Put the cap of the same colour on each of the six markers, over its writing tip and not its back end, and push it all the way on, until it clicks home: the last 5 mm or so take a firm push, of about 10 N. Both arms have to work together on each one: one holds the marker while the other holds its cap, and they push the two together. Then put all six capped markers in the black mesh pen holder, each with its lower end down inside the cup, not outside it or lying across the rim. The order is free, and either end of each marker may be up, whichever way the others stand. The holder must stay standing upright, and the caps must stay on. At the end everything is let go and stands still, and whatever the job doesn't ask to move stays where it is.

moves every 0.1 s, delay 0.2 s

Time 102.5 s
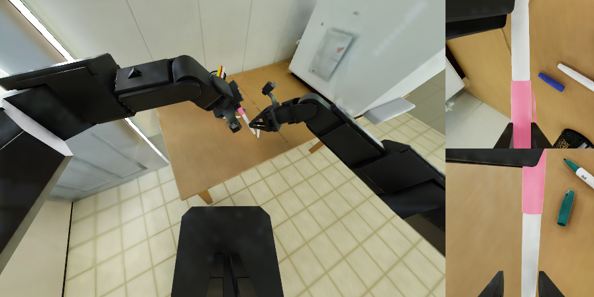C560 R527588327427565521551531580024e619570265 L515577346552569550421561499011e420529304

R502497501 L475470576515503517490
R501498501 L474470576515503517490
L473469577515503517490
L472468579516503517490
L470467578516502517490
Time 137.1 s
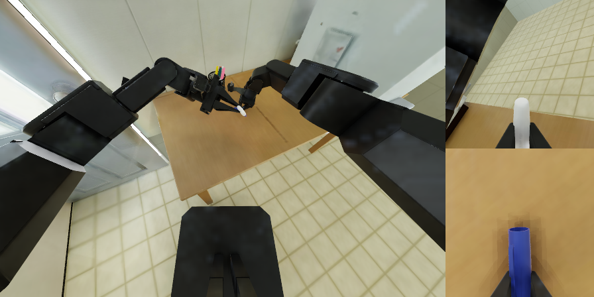C560 R525616375474596507524500597012e569540311 L515563318590518460458560432009e411551294

R498503498
R498503498
R498503498
R498503498
R498503498
R498503497
R498503497
R498503497
R499495497 L499498498
R501486496 L498496497
R501477491501495508490 L499498499
R504468489502490514490 L500502503
R505470480503484521490 L500503504
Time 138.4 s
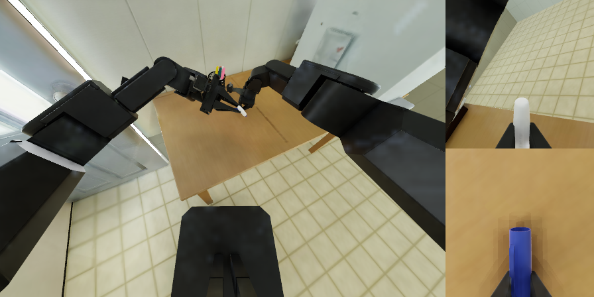C560 R525613372474596504521501598012e574541310 L515562317590518460458560433009e411551294

R500474473504479527490 L500503504
R503480468504477528490 L500502503
R502480468504478529490 L500502503
R500476468504478529490 L500502503
R499475467504477529490 L500502503
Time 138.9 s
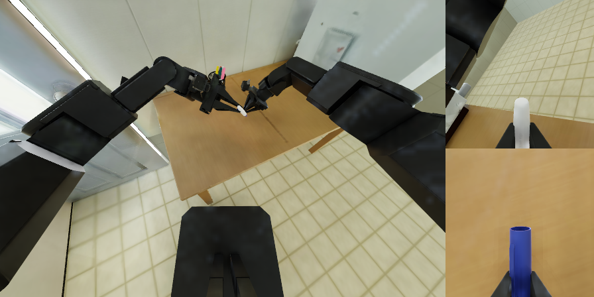C560 R526604357433574490483498599012e590542305 L515562317590518459458561433009e411551294

R501478465505476526490 L500502503
R504481464505475523490 L500502502
R502477471504481519504
R499479477503487512500
R497480486502493508490
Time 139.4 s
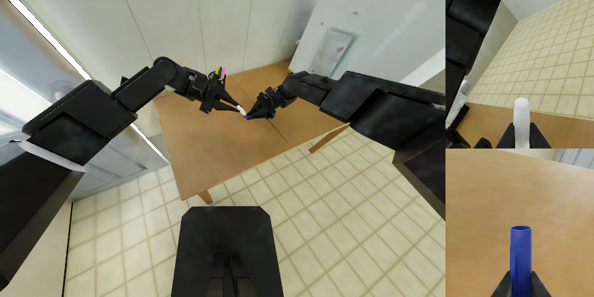C560 R526596340415536462453478585012e598541302 L514562318590518460458561432009e411551294

R498485493502497502490
R500488498502499501504
R501488501
R501489503501500501490
R501490503
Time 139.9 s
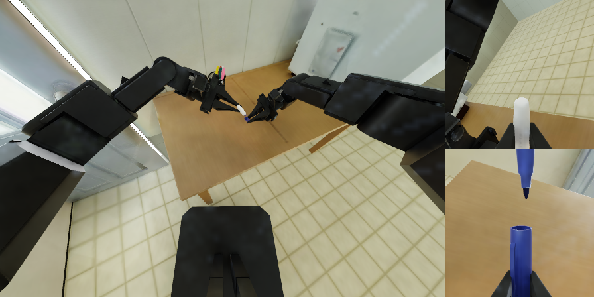C560 R525593335416531456448474581012e600540301 L514562318590518460458561432009e411551294

R501490504502500501504
R500489504
R501491502501500501490
R500495501
R500498501
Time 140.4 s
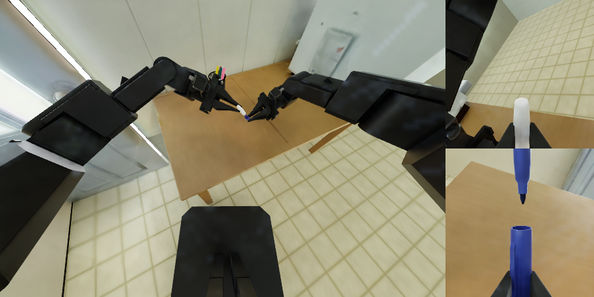C560 R525591336416531457448473581012e600539302 L514562318590518460458561432009e411551294

R500498501
hold
R500499501500500500504
R500500500500500500490
hold
hold
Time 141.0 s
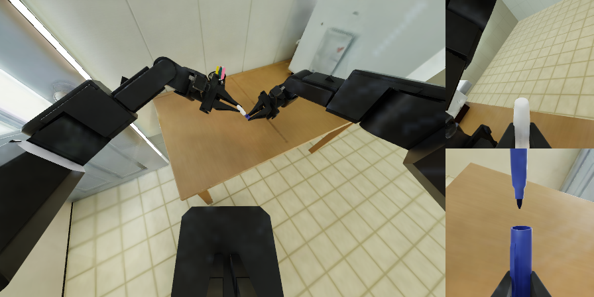C560 R525590336415531457448473581012e600538301 L514562318590518460458561432009e411551294

R497503498500500500504
R493506496
R493506495500500501490
R494505494
R496507494499499500504
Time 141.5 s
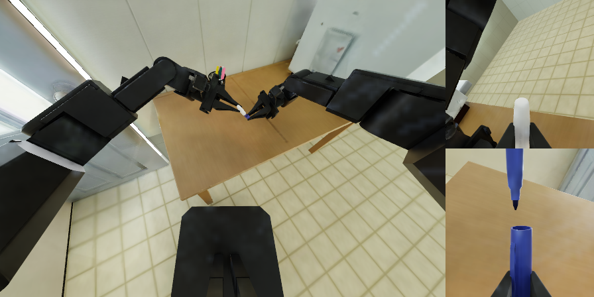C560 R524590336415532458449471581012e600539301 L514562318590518460458561432009e411551294

R497506495
R497506496499499500490
R497506496
R498506496499500499504
R499506496
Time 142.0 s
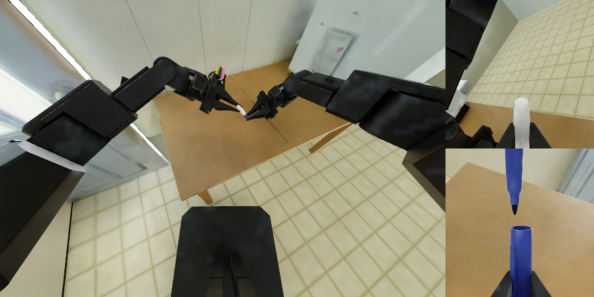C560 R524590336415531458449471581012e600539301 L514562318590518460458561432009e411551294

R498502497499499501490
hold
R499502501500500499504
R499501501
R499500500500500500490
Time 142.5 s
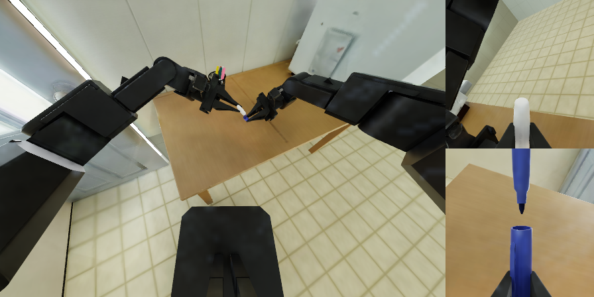C560 R524591335415531457449472581011e600540301 L514562318590518460458561432009e411551294

hold
R500500500500500500504
R501500501
R501500500500500500490
L501502500
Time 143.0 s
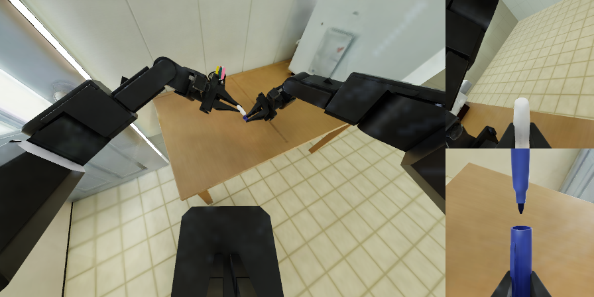C560 R523591335415531457449472581012e600540301 L514562318590518460458561432009e411551294

R501500500500500500504 L503505500
L504506502
R501500501500500500490 L504507502
L505508501
R501501500500500499504 L505508501
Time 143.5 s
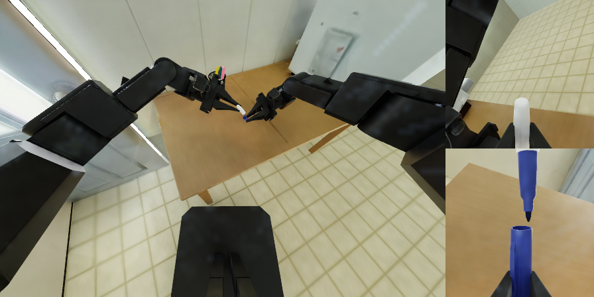C560 R523591335415530457449472581012e600540301 L515564320590518461459561433009e412551294

L505507503
R500500500500500500490 L504507504
L503505502
R500500500500500500504 L502503500
L503501498
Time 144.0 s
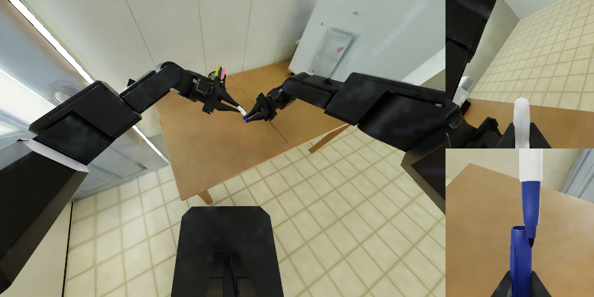C560 R523591335415531457449472581012e600540301 L516566322590518461459561433009e413551295

R500500500500500500490 L503502498
L502501498
R500500500500500500504 L502501498
L502501498
R500500500500500500490 L502501499
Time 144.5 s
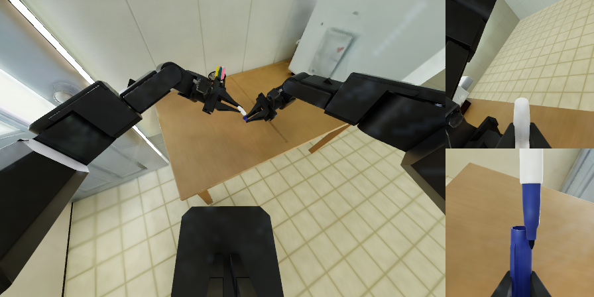C560 R523592335415531457449472581011e600540301 L516566322590518461459561432009e413551295

hold
R500500500500500500504
hold
R500500500500500500490
L497496499
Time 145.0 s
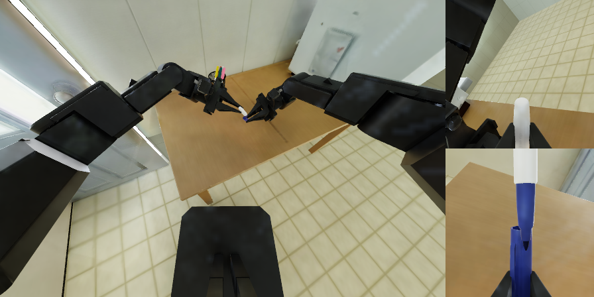C560 R523592335415531457449472581011e600540301 L516566321590517460459561433009e414551295

R500500500500500500504 L494490497500499499500
L492486494
R500500500500500500490 L491483490
L492485491
R500500500500500500504 L495489491502501499500
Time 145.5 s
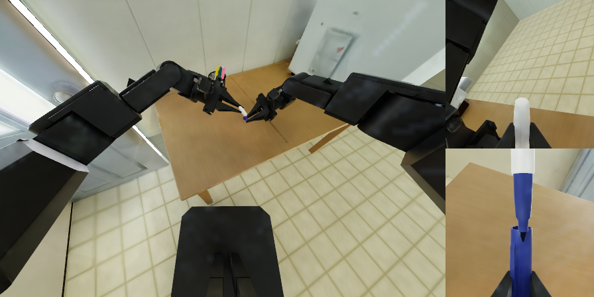C560 R523592334415531457448472581011e600540301 L516565320590518461459559431009e413551295

L497491493
R500500500500500500490 L497492496
L497494497
R501500500500500500504 L497494497
R500501500 L497494498
